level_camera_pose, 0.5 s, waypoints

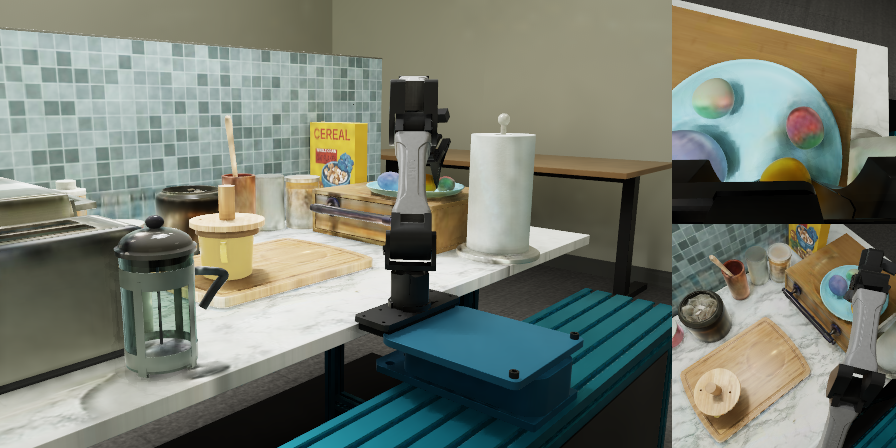R 219 192 1501, 34 82 47, 85 -5 -52, 54. Camera 347, 0 19 98, 100 0 0
R555548625534582547585495448054

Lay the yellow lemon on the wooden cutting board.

R555539626535577553585498447049
